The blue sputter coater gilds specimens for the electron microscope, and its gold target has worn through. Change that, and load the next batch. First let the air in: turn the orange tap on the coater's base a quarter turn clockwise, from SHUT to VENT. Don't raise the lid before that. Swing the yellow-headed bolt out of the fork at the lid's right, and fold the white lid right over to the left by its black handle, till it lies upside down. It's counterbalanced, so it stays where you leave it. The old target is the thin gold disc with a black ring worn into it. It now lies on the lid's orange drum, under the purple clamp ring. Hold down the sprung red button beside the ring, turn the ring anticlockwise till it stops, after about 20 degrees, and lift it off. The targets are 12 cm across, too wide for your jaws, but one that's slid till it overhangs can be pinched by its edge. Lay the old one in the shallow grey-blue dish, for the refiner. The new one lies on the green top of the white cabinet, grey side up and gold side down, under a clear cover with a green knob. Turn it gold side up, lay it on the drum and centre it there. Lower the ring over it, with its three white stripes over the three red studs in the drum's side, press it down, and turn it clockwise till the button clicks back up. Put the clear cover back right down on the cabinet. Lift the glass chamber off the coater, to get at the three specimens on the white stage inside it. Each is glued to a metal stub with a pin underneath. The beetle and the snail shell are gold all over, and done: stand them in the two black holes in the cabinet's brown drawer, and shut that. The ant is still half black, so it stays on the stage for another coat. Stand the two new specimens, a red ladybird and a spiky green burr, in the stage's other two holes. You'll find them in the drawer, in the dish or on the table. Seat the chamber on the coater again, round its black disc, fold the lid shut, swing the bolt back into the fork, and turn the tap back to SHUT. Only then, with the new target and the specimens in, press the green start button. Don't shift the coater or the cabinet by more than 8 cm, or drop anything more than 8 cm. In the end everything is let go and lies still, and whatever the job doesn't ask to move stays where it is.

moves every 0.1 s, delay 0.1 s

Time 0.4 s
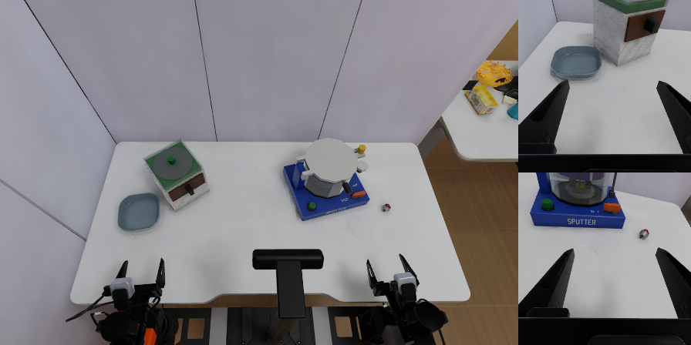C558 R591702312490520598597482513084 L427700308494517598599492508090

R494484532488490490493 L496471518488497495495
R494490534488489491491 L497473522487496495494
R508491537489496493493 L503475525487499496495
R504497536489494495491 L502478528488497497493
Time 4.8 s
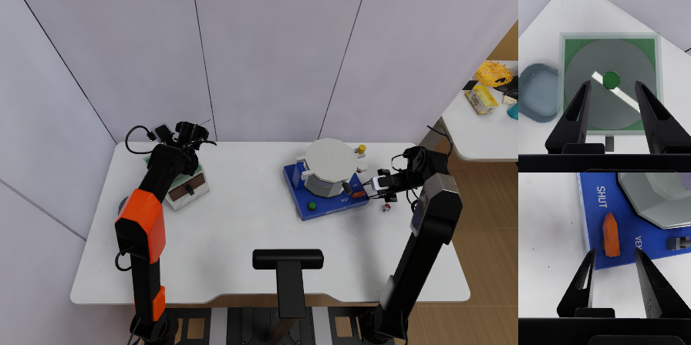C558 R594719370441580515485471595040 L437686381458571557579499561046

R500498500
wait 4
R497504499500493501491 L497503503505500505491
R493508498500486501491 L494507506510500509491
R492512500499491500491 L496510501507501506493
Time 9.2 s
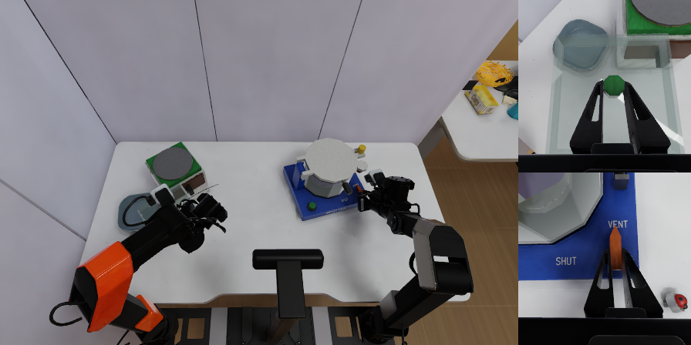C558 R592722372482568571597499526011 L442690337452563561579501561020

R500502498 L494527482
R499502498 L494527483
R500502498 L494528484
R500502498 L494528484
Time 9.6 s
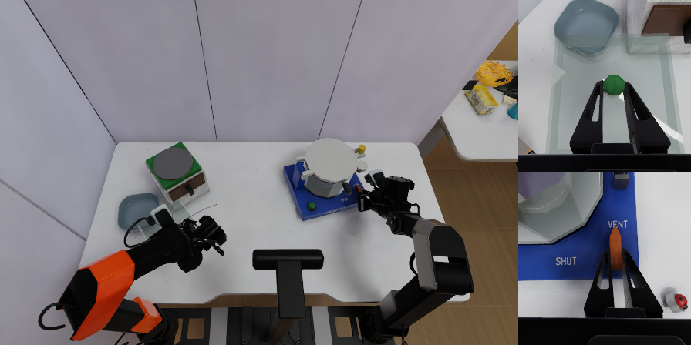C558 R592722372482568571597499526011 L440702330452563561579501561020

R500501499 L494528484
L494529485
L495527487
L497517492
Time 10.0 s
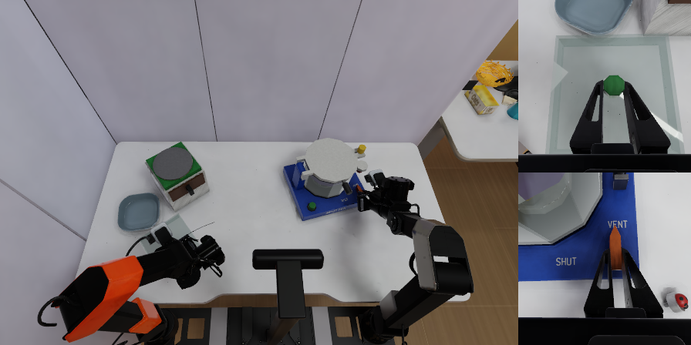C558 R592722372482568572597499525011 L438714323452563561579500561020

L499515497
L500516500
L499516499
L498511499
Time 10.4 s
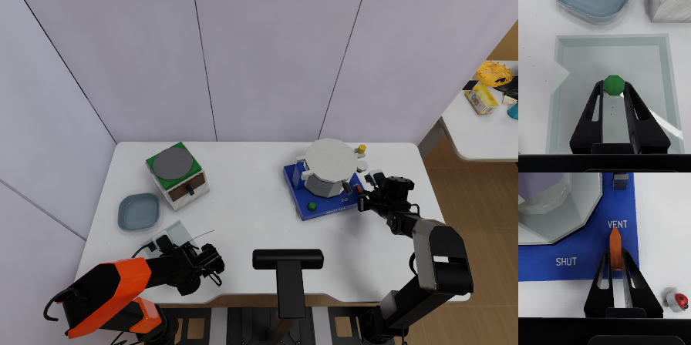C558 R592722372482568572597499525011 L437721322453563562579499561020

L499509500
L500508501
L499507501
L499507501
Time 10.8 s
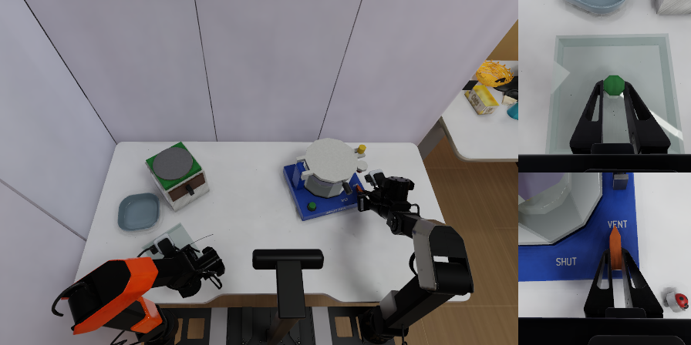C558 R592722372482568572597499525011 L437725321453563562579499561020

L499504501
L499504501
L500505501
L500504501
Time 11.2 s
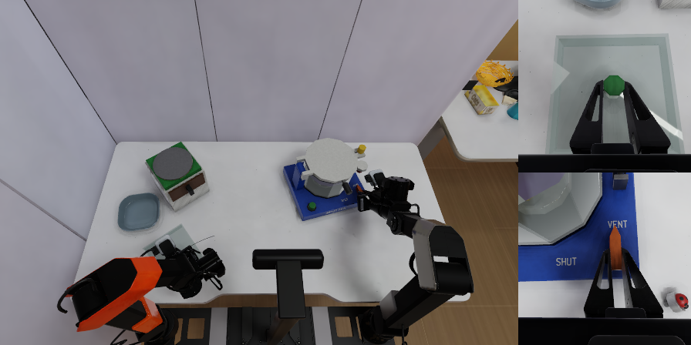C558 R592722372482568572597499525011 L437727321453563562580500560020

L500502501
hold
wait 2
R500500500499500500515 L500501500500500500515
R500500500499500500515 L500501500500500500515
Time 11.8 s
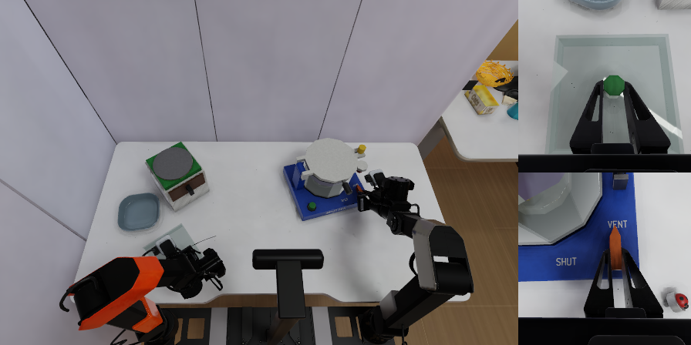C558 R592722371482568571597500524012 L437727322453562563580500560021

R500499501501499499511 L500501500500500501512
R500495505503499499500
R500496503
R500497502
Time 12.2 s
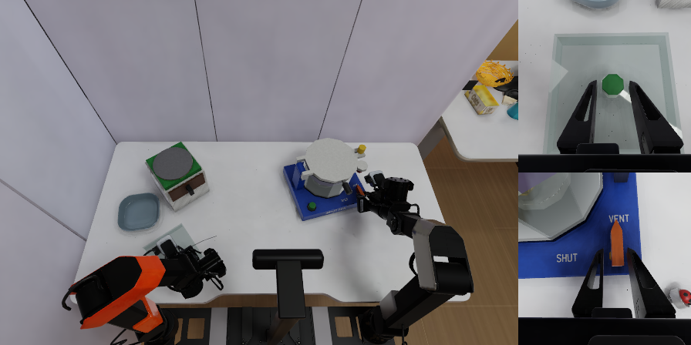C558 R592723370482569570597501524024 L438728322453562563580500560033

R500498502
R501486494 L499485500
R503474487 L499471500
R505457494505500501500 L499466511501503497500
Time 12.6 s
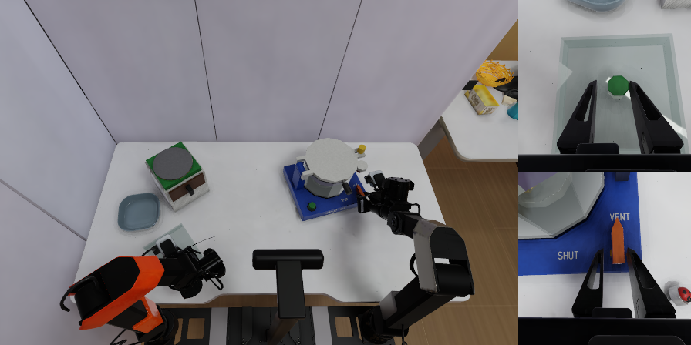C558 R592721369482570569597501525024 L436725321451562561580504560033

R506448504508501502500 L496468519500506496500
R505451510508501501508 L491473520502503494496
R504456510507500501508 L490477519502502495500
R503462509506500502500 L490481518501503496500
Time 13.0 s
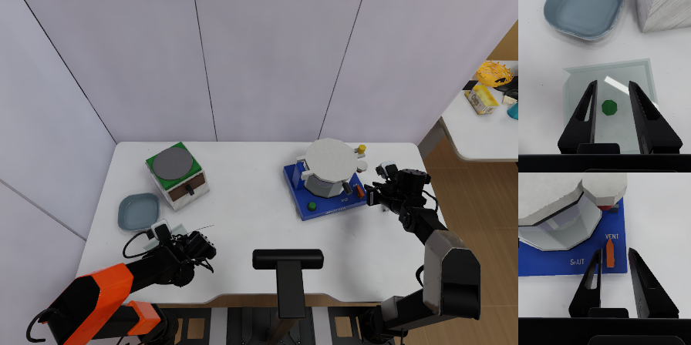C558 R593703370481564575597500525029 L436715327458564564586505551032

R502465516501500500506 L489478522501504496500
R499466524496499499505 L487475525501505497500
R496474532491499498509 L485472527501505497494
R493484534487498496507 L484473527500505497494
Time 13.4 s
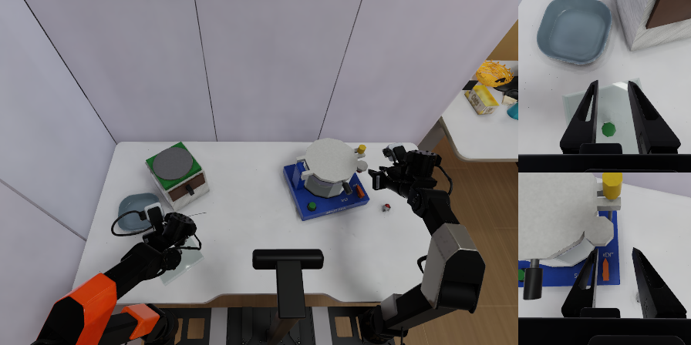C558 R593690377481565573597501525037 L433708336468568566591504540029

R489492535493497498511 L484474528500504498494
R487495537500498500508 L484474528500505499500
R490506529 L485479529498506499495
R492513524 L484481530498506499500
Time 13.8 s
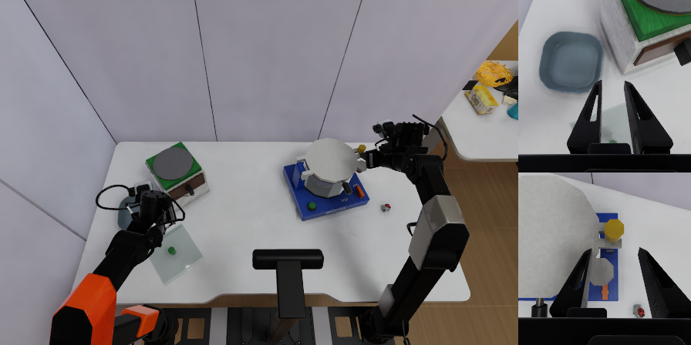C558 R589687390480571567596500528048 L429697347478569569596502528022

R496514516500500500491 L485485532497507500495
R497511512500500500491 L485488534497507500500
R499506506500501500494 L487492536497509499494
R499501502 L487495537497511499495
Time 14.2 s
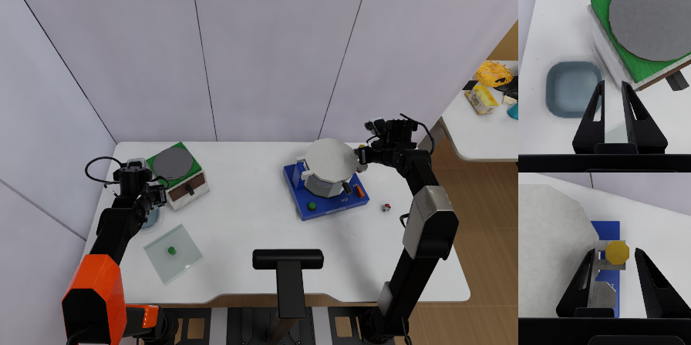C558 R587693395480572567596500528041 L425690358489571570599502514017

R500499500500500501460 L488499537497511500494
R500499500500500501460 L488502538497511500500
R500500500500500500475 L490505539497511499500
R499500500500500500478 L489506539497511499500
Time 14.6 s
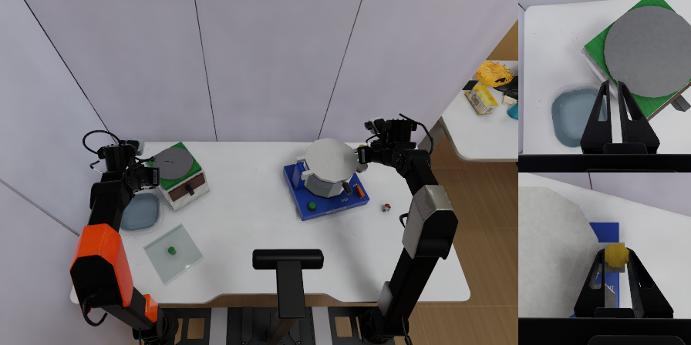C558 R587693396481572567596500528022 L423687372503572570600502495009

R499500500500500500478 L490507539497512499492
R499500500500500500478 L489507540497512499492
R508501502498500508490 L491514526497506499500
R516502504496500516490 L493522512497500500500
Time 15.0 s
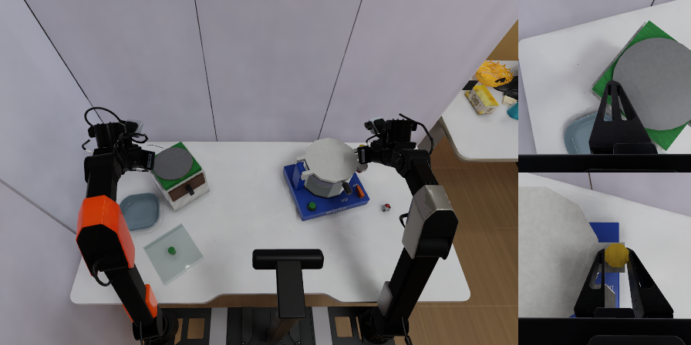C558 R588693396480572567596501528022 L420687385515572567597501477000

R521501506495500521490 L498517502
R522503506495500520490 L500504501
R513501504497500512490 L500498501
R511503503498500510490
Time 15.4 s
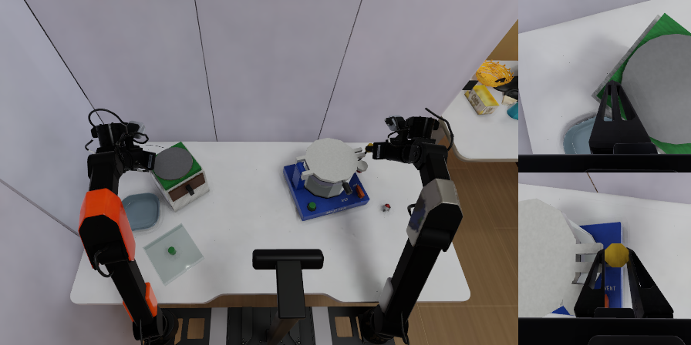C558 R595694398462569562593527527022 L419693387515575565597499477000

R512504504497500511490
R512503504497500513490 L499498501
R508502502498500507490 L499498501
R506502502499500506490
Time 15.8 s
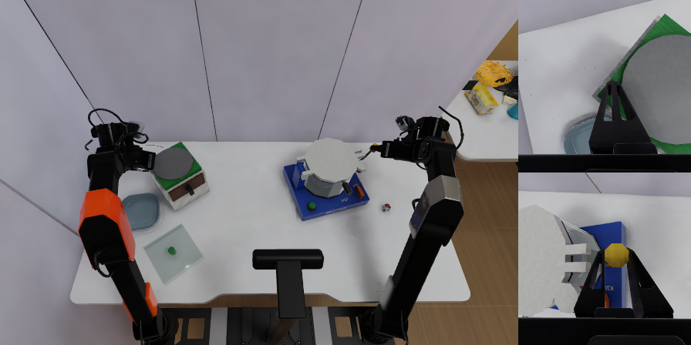C558 R599696399453565559588540525022 L419692387515575565597500477000

R507502502499501507490
R507502502499500508490
R507502502498500507490
R507502502498500507490
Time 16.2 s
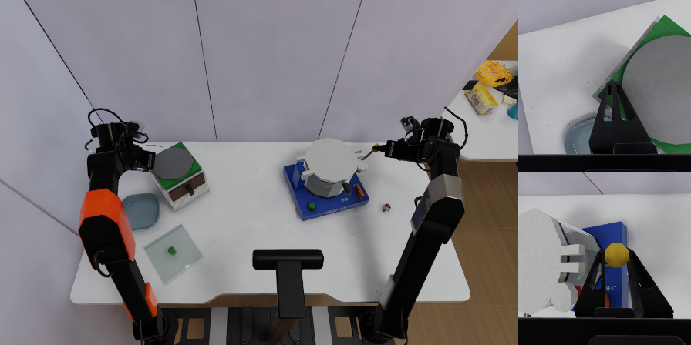C558 R601697400448562558584548524022 L419692387515574565597500477000

R507502502499500507490
R504500501500500504490
R502499501
hold
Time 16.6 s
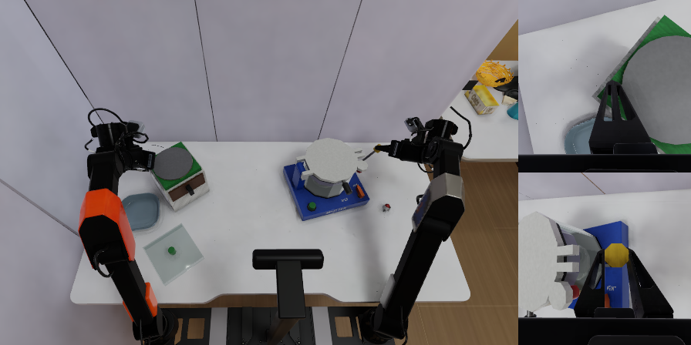C558 R603698400443560557581554523022 L419692387515574565597500477000

hold
R501498500
R500498500
R500499500500500500516
R500500500500500500516
R501499500500500500513
hold
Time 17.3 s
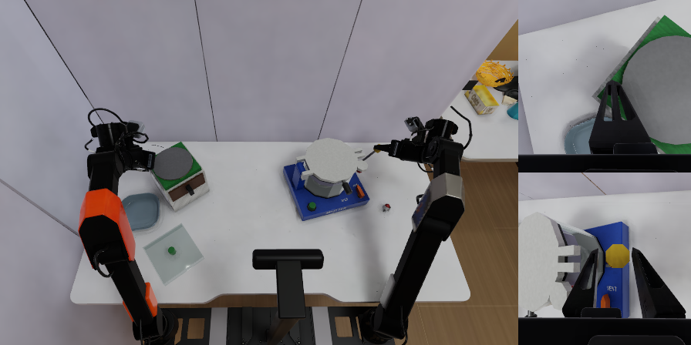C558 R603697401443559557580555524035 L419692387515574565597500477000

hold
hold
hold
R507493491
R514485483
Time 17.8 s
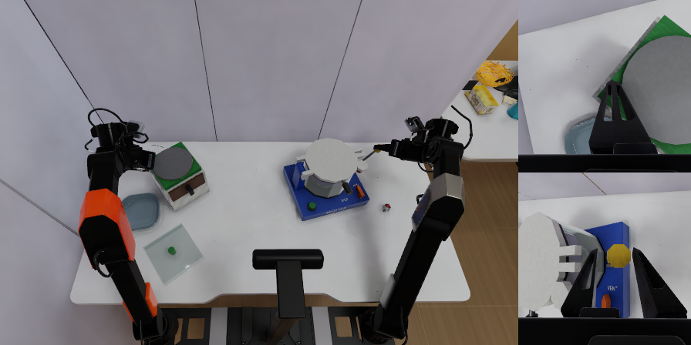C558 R603697400443560556580555523036 L419692387515574565597500477000

R508484476503503503500
R498488472505506506500
R485495464504505507500
R481499463504505508500
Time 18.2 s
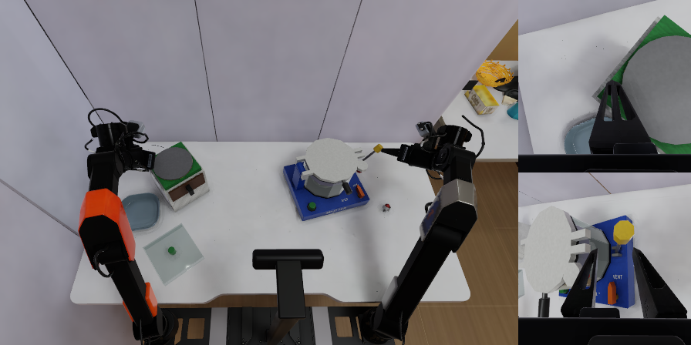C558 R605692392443555561578558522036 L419692387515574565597500477000

R481501463504505508500
R482501465504505507500
R482501467505505507500
R482501468505505507500
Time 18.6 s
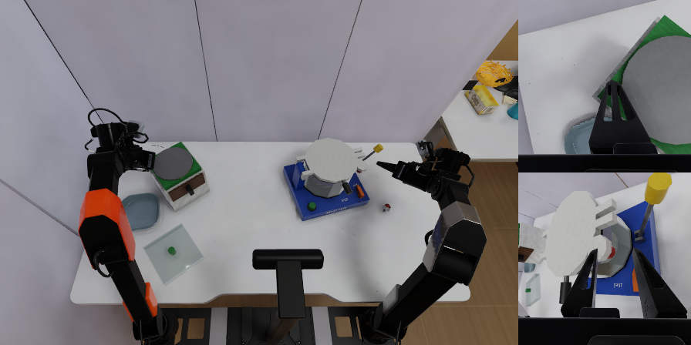C558 R598691379442544569573565520036 L419692387515574565597500477000

R480502469505505508500
R477503470505505508500
R474505472505507509505
R474506474505510512505
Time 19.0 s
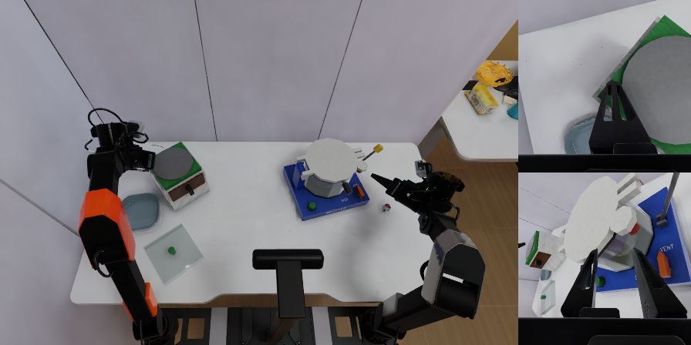C558 R591691368444532577566573518037 L419692387515574565597500477000

R474508477506509511500
R476509481505507509500
R479508485503505507500
R487505490502502504500
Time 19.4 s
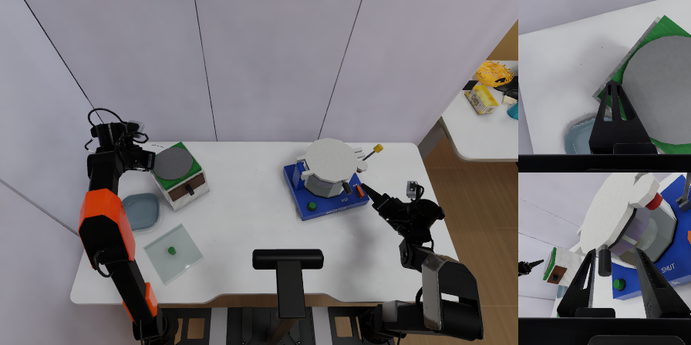C558 R582693361452518586557581514040 L419692387515574565597500477000

R490503492501502503500
R491502494502504504500
R489502493502502504500
R491503493501502503500
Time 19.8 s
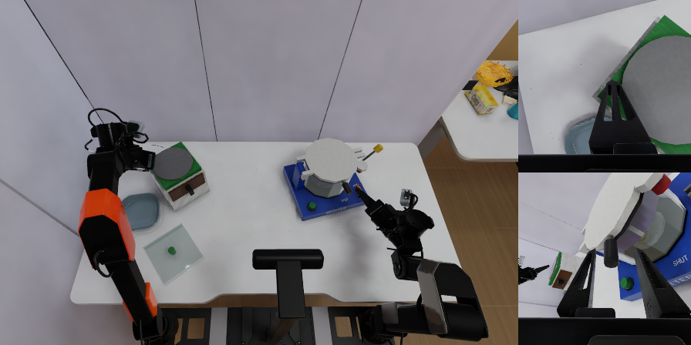C558 R578694358455514588553584514040 L419692387515574565597500477000

R493503494501502503500
R493503495501502503500
R493504495501502503500
R493503495500502502500
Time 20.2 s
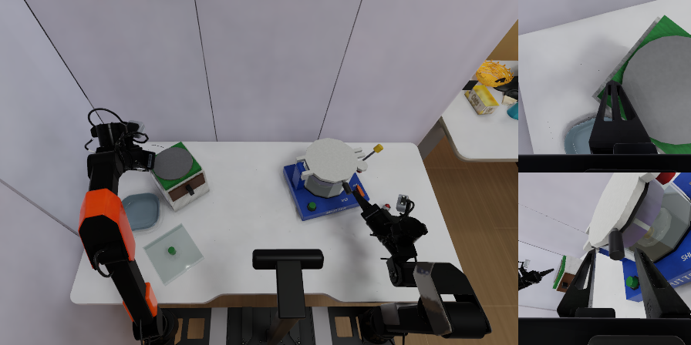C558 R576694356458510590550586514040 L419692387515574565597500477000

R496503497
R498501499
hold
hold
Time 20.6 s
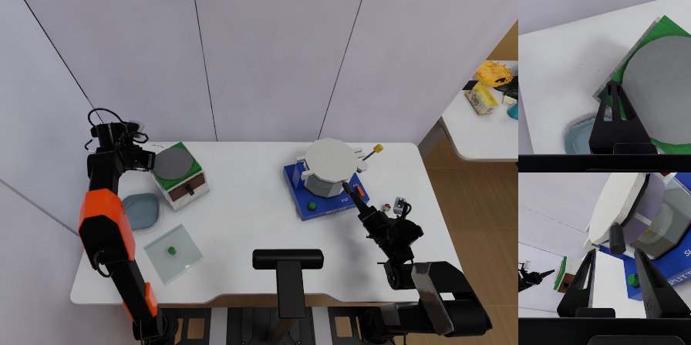C558 R574695355459510591549586513040 L419692387515574565597500477000

R497502506
R494504512
R493506514
R496502509
R497499507501499501493
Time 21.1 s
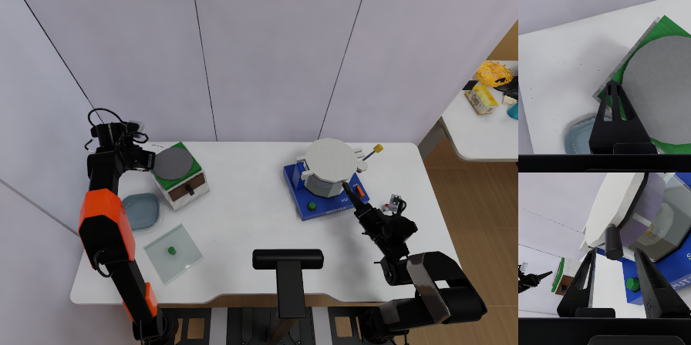C558 R573697358459511590549586512040 L419692387515574565597500477000

R497499508501500501493
R496499509
R496500508
R496499508
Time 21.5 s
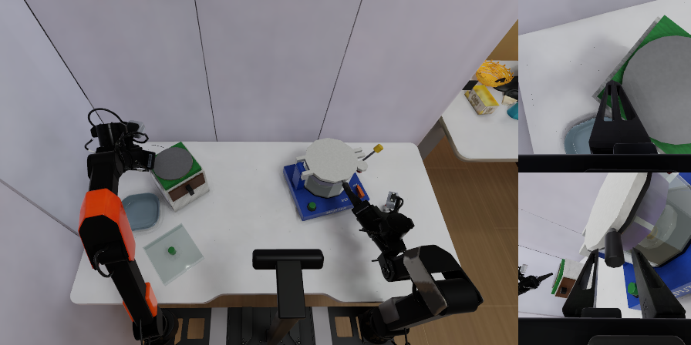C558 R571698361459510591548587512034 L419692387515574565597500477000

R497499509
R497499506
R499499503
R500499502
